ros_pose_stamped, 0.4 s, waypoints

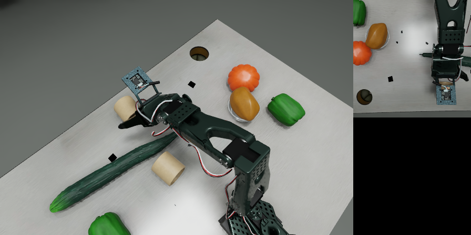R 320 28 80, 63 5 -77, 2 -100 -5, 77. Camera 74 139 553, 34 -30 -89, -64 -77 2
pose: {position: {x: 0.3202, y: 0.0281, z: 0.0804}, orientation: {x: -0.942, y: -0.003, z: -0.336, w: 0.026}}
gripper: {position: 0.0766}

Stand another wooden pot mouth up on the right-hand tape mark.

pose: {position: {x: 0.3393, y: 0.0223, z: 0.0802}, orientation: {x: -0.912, y: 0.007, z: -0.409, w: 0.026}}
gripper: {position: 0.0772}
